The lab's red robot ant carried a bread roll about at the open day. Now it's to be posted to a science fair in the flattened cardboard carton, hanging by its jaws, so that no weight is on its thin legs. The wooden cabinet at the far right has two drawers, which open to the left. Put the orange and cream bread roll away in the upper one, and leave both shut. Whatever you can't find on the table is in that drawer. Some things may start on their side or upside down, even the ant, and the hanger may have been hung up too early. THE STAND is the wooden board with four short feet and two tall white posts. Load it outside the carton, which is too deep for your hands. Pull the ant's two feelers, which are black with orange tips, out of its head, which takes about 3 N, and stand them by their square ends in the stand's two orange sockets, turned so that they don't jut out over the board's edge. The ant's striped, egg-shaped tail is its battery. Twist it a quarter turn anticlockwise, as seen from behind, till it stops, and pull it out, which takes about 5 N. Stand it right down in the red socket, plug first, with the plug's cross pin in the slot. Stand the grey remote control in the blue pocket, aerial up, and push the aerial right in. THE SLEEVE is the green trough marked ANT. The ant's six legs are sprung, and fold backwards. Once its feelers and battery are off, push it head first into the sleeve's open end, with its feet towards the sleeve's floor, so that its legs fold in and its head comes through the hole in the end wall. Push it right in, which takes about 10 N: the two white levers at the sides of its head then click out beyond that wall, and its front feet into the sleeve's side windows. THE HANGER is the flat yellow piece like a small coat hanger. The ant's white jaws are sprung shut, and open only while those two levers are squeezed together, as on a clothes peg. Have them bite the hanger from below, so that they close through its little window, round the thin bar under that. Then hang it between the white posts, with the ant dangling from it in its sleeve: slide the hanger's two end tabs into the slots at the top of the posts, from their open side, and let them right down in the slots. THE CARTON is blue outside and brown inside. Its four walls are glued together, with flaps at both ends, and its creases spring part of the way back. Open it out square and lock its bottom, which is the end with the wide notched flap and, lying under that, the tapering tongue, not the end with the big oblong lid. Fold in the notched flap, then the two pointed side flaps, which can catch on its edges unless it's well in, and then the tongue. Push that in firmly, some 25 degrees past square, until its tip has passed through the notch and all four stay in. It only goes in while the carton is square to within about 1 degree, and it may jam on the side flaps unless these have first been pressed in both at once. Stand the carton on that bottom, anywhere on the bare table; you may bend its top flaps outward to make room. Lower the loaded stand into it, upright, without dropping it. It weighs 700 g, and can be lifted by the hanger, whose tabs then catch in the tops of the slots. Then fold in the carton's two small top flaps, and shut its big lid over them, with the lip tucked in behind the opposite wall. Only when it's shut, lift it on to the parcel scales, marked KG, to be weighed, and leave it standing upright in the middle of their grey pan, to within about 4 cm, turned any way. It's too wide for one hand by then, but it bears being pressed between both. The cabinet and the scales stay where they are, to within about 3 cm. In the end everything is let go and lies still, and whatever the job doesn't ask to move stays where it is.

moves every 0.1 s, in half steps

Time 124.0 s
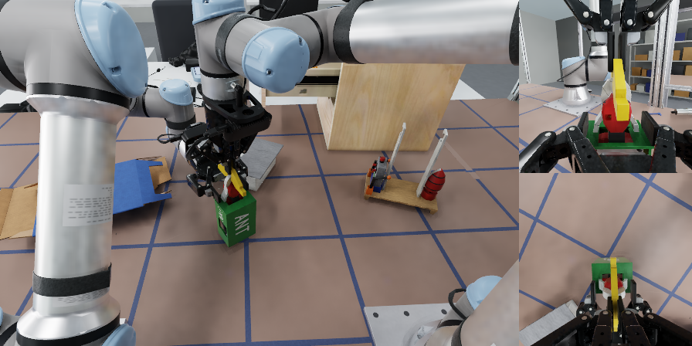C540 R483602375499600502416500446008 L485617373555500416416501445070

hold
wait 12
L481500529
L461502558
R501458496 L442502587497498501500
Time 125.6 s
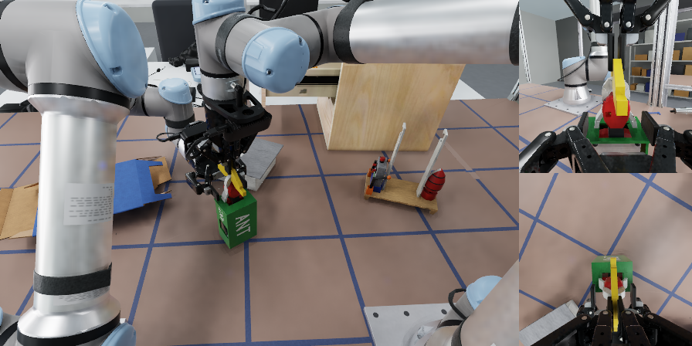C540 R483602375499600502416500446008 L484617374555500416416501445070

R505416493 L429502606
R511380498502504501491 L441500585
R518360503503508503491 L459500559
R538370523504520501491 L475500533
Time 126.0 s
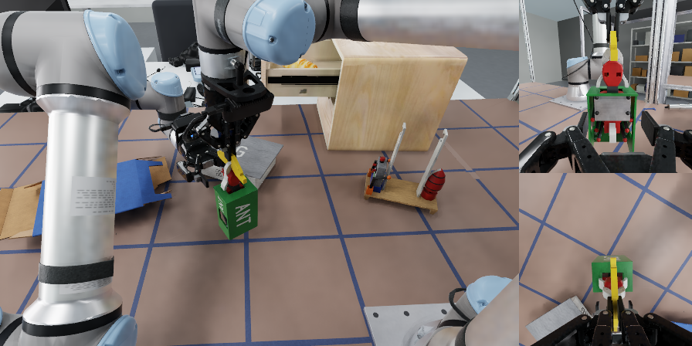C540 R484591375499600503415500447008 L476617386555500417417500445070

R554388544502532501491 L487500517
R578416572502548501491 L493500508
R594438592502560501491 L496500505
R607456608502568501491
